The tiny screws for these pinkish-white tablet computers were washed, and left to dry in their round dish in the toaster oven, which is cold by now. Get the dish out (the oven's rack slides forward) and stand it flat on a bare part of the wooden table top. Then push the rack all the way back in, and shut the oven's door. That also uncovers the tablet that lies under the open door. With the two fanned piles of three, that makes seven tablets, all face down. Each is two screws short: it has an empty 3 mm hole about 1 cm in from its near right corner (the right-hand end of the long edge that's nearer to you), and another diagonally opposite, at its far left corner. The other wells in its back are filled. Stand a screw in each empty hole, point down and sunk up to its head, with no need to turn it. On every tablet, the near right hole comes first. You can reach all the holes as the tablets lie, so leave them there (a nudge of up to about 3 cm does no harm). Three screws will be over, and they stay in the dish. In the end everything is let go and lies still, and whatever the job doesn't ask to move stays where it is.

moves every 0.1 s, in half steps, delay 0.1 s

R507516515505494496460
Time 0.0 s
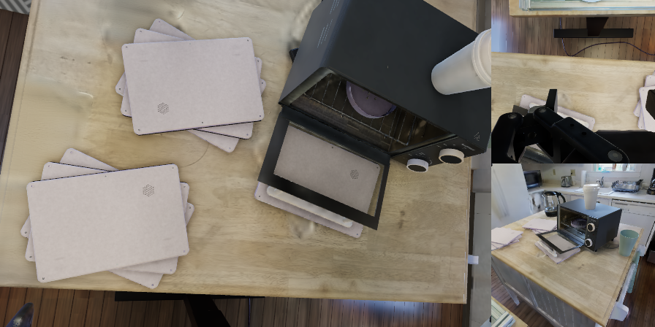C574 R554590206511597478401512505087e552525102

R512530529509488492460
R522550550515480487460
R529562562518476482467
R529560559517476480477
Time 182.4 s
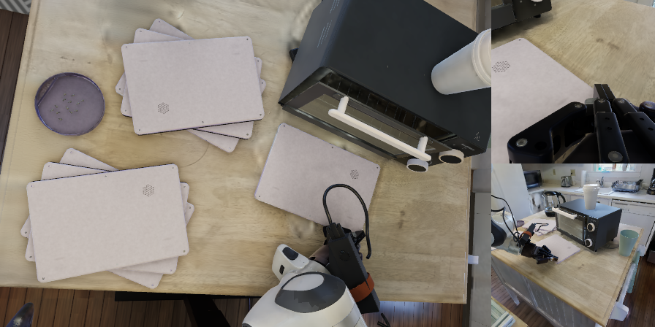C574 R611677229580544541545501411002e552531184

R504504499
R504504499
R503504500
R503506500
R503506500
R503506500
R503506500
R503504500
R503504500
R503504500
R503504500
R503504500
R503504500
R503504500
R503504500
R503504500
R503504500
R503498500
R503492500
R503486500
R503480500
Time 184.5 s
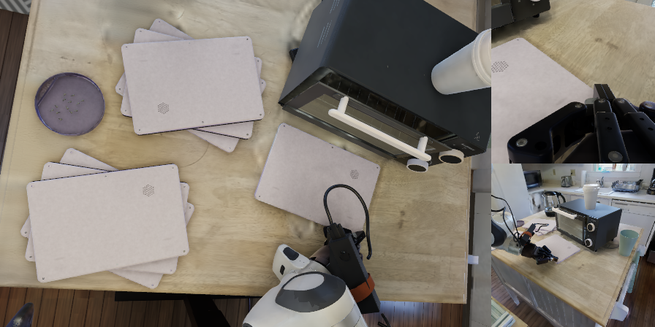C574 R612677229580544540544501410002e551531184

R503472500
R500466500
R488466495
R480468488
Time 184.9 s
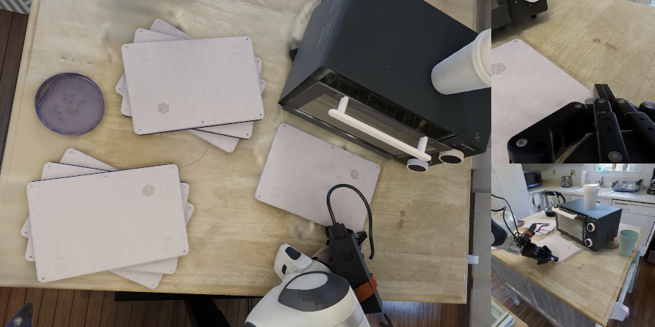C574 R613676229580545539543501410002e552530183

R474472482
R471474478
R471474478
R470472481
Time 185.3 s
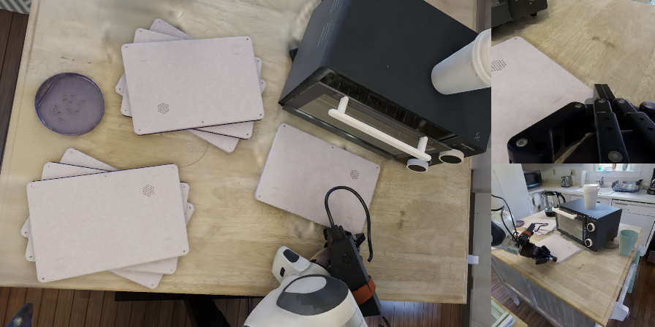C574 R611676227580545539544501410002e551530182

R472472482
R472470482
R478470487
R484468490503500495498
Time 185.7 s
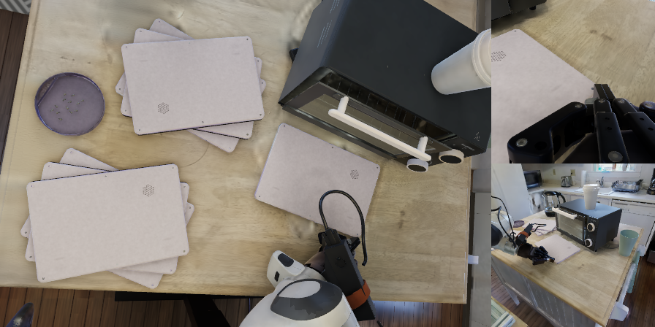C574 R608677225580546539544500410002e550529182

R488468492503500495498
R491468492503500495498
R492468494503500495498
R490468495503500495498
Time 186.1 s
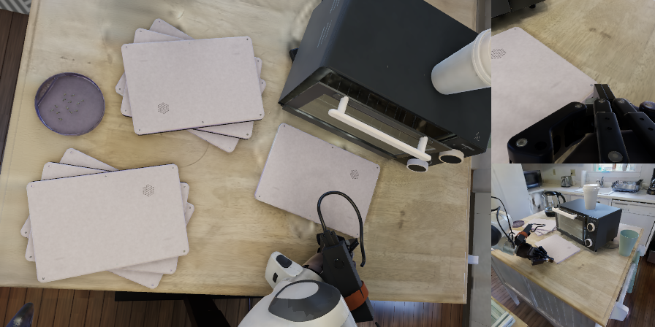C574 R607677225580547539543500410002e550529181

R492468497503498495498
R496474498
R499482498
R500490500
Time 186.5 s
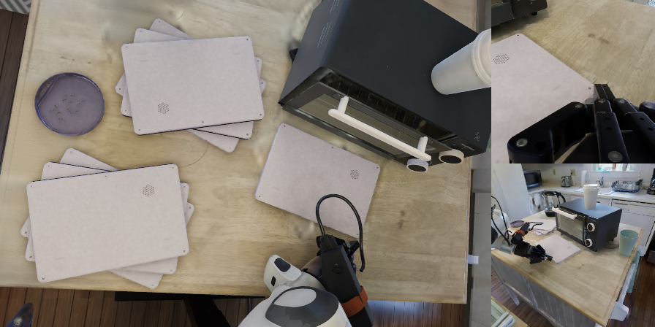C574 R606674224580544540544501410002e550527178

hold
R503504503
R503506503
R503506503
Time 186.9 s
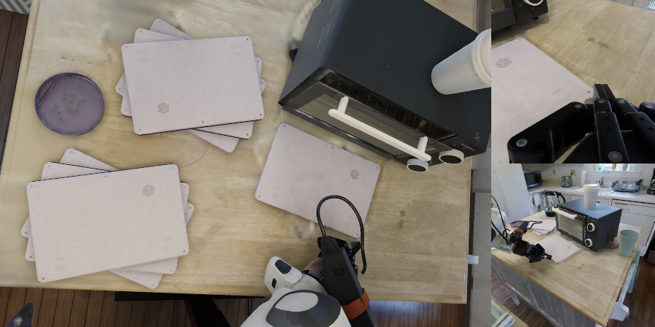C574 R606672224580544540544501410002e551526176

R503506503
R503506503
R503506503
R503506503
R503506503
R503506503
R503504503
R501504502
hold
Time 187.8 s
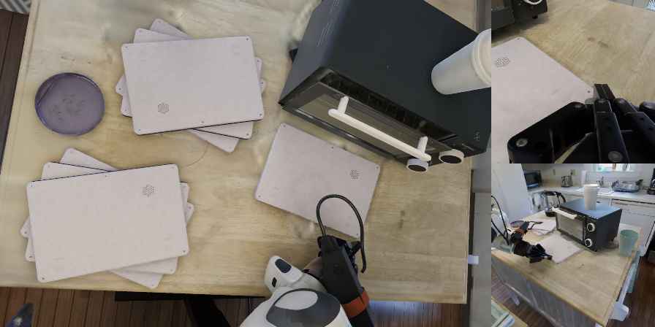C574 R607673224581544540544500410002e551527177

hold
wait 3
R511504509
R520506517
R528510523
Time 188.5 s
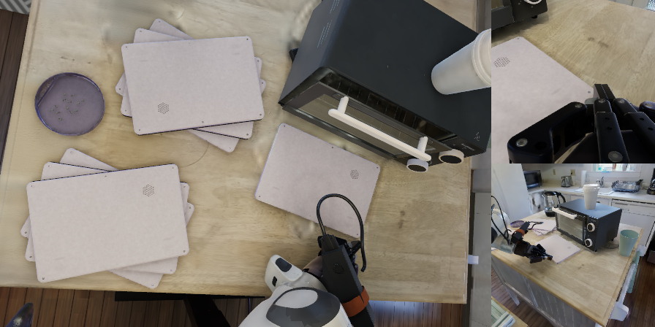C574 R607673224581544539544500410002e551527178

R528512523
R525514520
R521516519
R515514514
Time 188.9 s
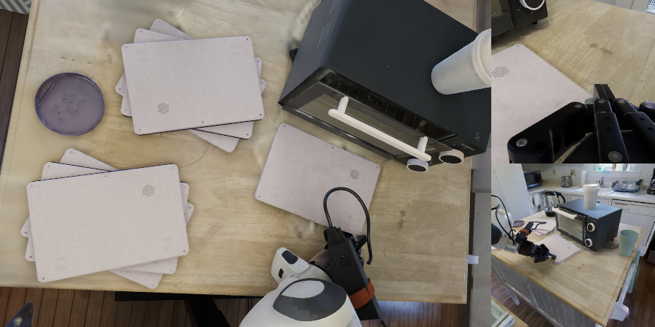C574 R610673227582543539543500410002e552528180

R509516511
R505516506
R503516503
R500514503
